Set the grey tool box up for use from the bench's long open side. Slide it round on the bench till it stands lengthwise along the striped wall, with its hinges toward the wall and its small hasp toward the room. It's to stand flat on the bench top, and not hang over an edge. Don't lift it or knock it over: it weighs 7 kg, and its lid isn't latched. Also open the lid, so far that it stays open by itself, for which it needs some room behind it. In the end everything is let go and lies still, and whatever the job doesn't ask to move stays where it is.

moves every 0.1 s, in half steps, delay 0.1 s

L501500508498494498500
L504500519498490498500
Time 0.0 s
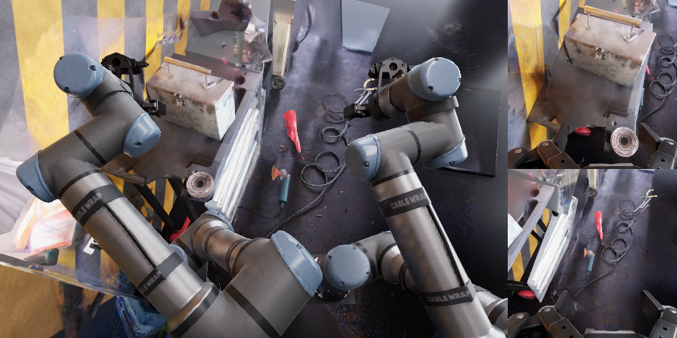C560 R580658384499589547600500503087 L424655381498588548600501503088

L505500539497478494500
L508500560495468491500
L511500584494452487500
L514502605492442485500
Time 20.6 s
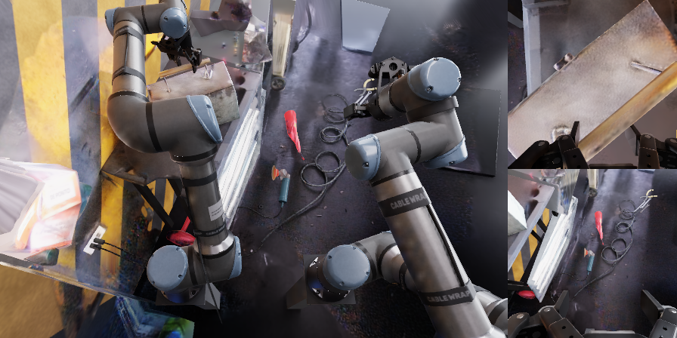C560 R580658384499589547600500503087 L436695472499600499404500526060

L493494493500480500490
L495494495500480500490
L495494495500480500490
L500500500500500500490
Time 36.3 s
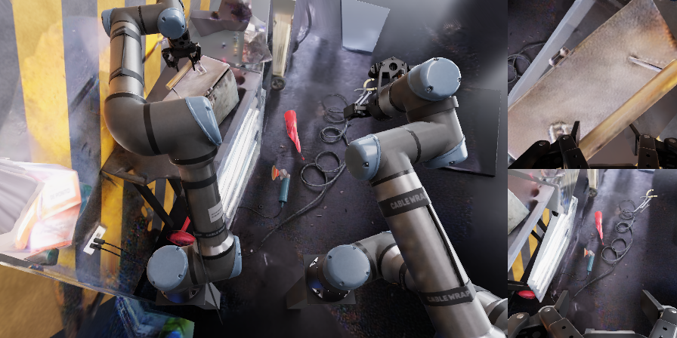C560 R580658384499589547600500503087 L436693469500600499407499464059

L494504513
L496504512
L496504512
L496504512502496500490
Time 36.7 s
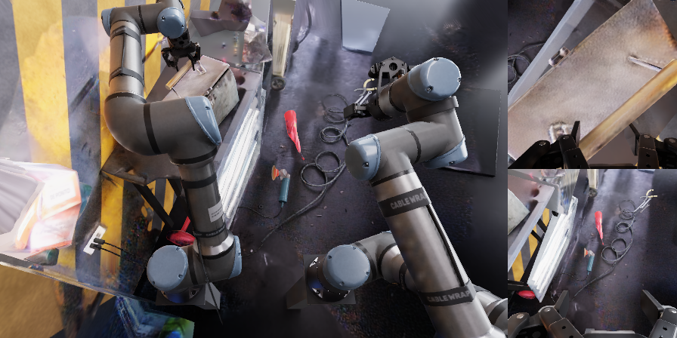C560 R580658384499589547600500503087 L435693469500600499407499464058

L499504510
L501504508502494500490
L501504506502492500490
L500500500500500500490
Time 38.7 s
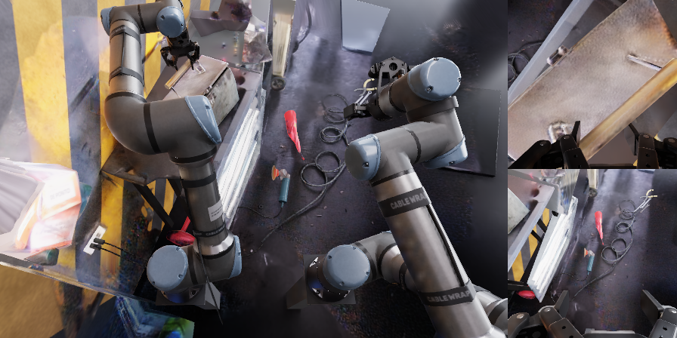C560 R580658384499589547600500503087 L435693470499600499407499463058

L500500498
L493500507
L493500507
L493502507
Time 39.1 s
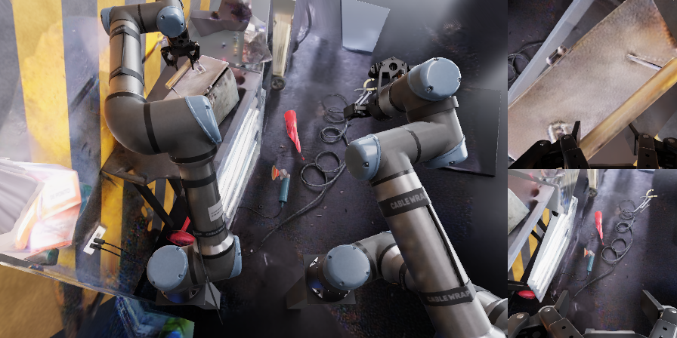C560 R580658384499589547600500503087 L435693470499600499407499464057

L493502507
L495502505
L497502504
L497502504
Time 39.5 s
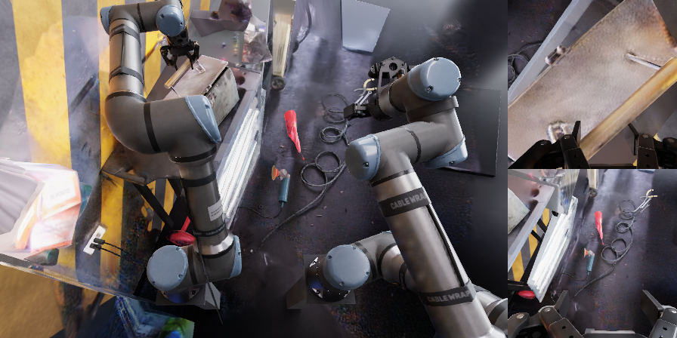C560 R580658384499589547600500503087 L434693470499600498407499464057

L497502504
L497502504502498500490
L499502504502496500490
L500502502502494500490
L500502502502492500490
L502502500502490500490
L502502498500488500490
L505502497500488500490
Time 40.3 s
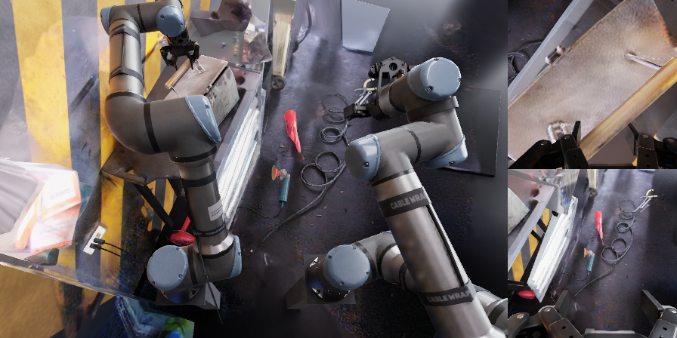C560 R580658384499589547600500503087 L434693471499600499408498462057

L500500500500500500490
hold
L493500509
L486500516
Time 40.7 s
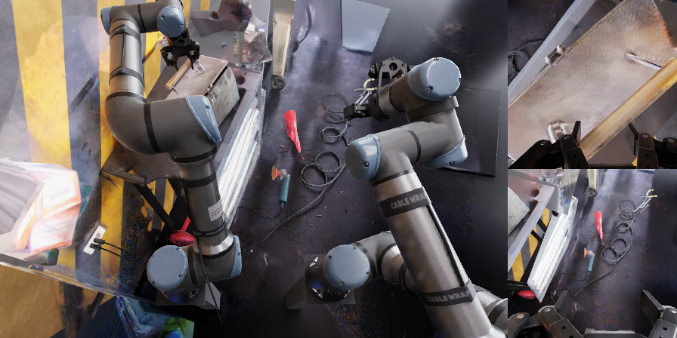C560 R580658384499589547600500503087 L434693470499600499408498461057

L486502516
L488504515
L492502511
L497502510
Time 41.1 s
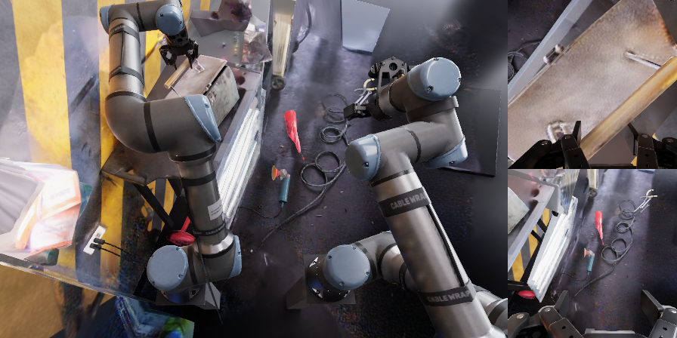C560 R580658384499589547600500503087 L433693471499600498408498462056

L499502508
L499502508
L499502508
L499502506
L499502506502496500490
L499502506
L499502506502494500490
L501502504502492500490
L500500500500500500490
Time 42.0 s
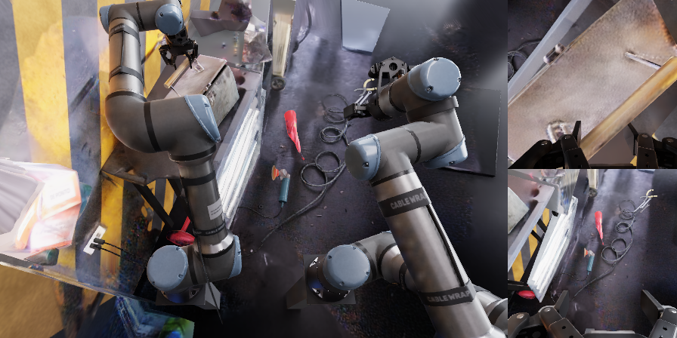C560 R580658384499589547600500503087 L433693472499600498408498461056

hold
L500500498
L493500507
L491500507
L491500507
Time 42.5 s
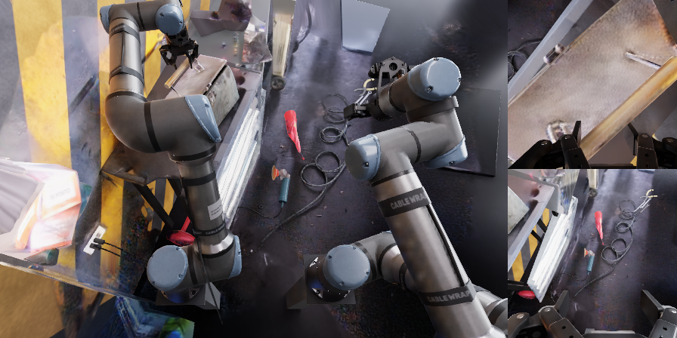C560 R580658384499589547600500503087 L433692472499600498408498461056

L491500507
L493502505
L495500505
L495500505
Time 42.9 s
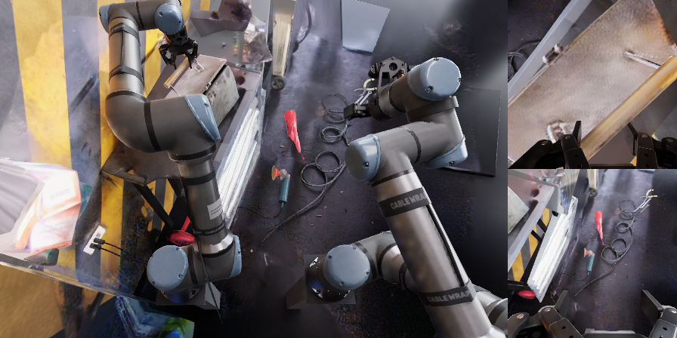C560 R580658384499589547600500503087 L433692472499600497408498462055

L497500504
L497500504
L497500504502496500490
L498502502502494500490
L498500502502492500490
L500502500502490500490
L503500496502488500490
L505500493502488500490
L507500491502486500490
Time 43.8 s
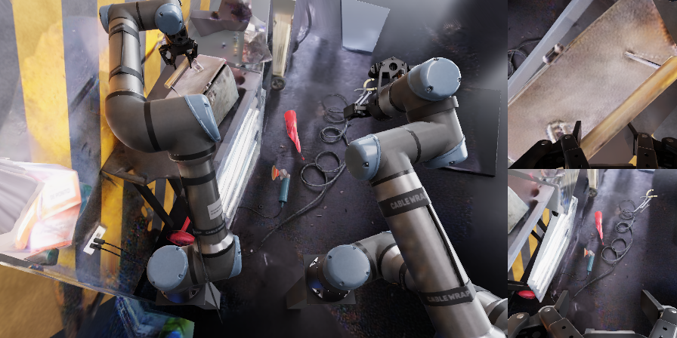C560 R580658384499589547600500503087 L433692472499600498409498459056

L500500500500500500490
L500500500
hold
hold
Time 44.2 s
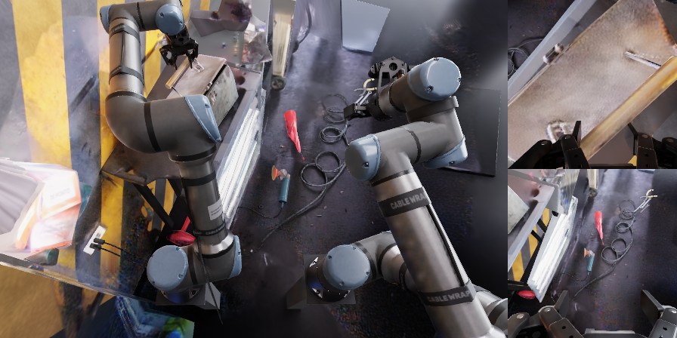C560 R580658384499589547600500503087 L433692471499600498409498458056

L498502502
L498502502
L496502501
L498504502
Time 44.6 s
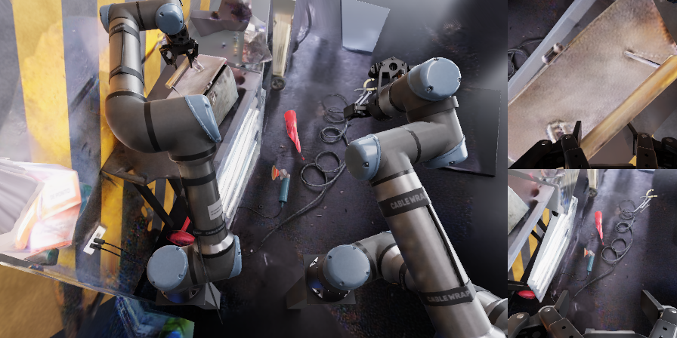C560 R580658384499589547600500503087 L433692472499600498409498459055

L498504500500496500490
hold
L498504500500492500490
L501504496500490500490
L503504494500488500490
L505504491500486500490
L508504487502486500490
L500500500500500500490
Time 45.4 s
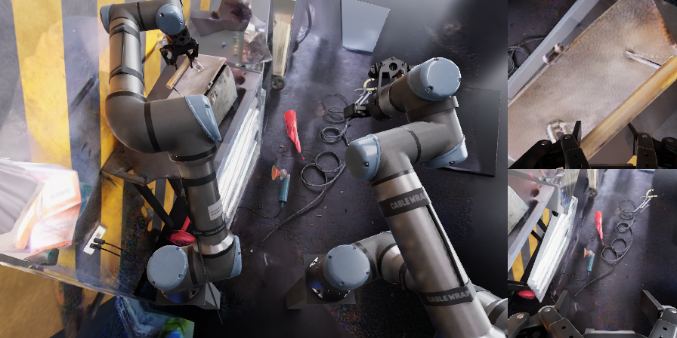C560 R580658384499589547600500503087 L434692471499600498410498456056

L500500500
L498500502
hold
L496500501
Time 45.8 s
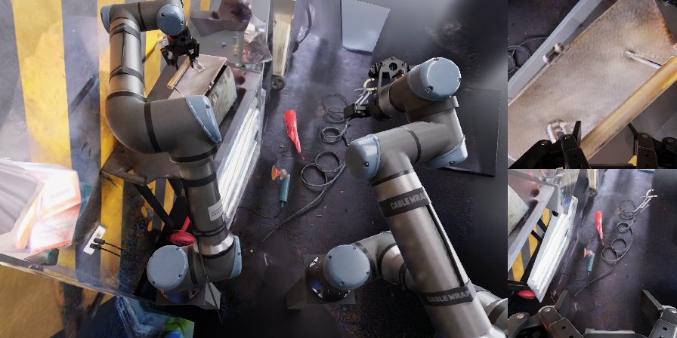C560 R580658384499589547600500503087 L434692471499600499411498455056

L496502501
L496502501
L496502501
L496504501
L496504501500496500490
L496504499
L498504500500494500490
L498504498500492500490
L501504496500490500490
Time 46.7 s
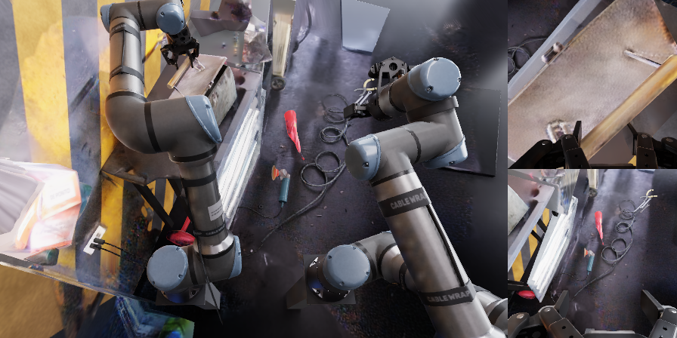C560 R580658384499589547600500503087 L434691471499600498410498456055

L501504494500488500490
L500500500500500500490
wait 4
L500500500500496500490
L500500498
L500500498500492500490
L503502494500490500490
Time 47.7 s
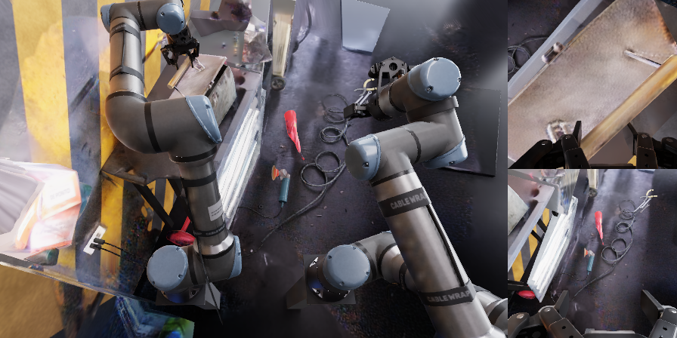C560 R580658384499589547600500503087 L435691471499600498411498455055

L505502493500488500490
L505502491502488500490
L506502489502488498490
L508502489502488498490
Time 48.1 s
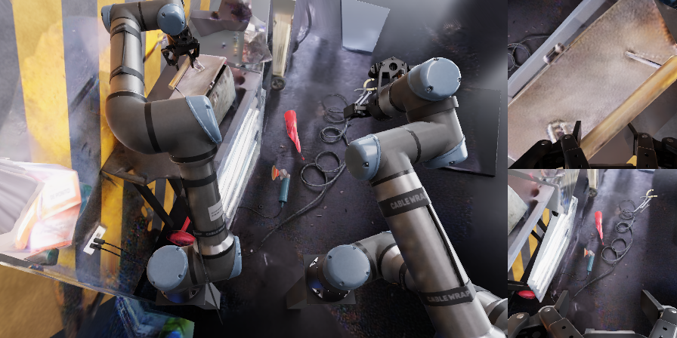C560 R580658384499589547600500503087 L435692470498600499412498452056

L508502487500490498490
L508502487500490498490
L508502487500490498490
L508502487500492498490
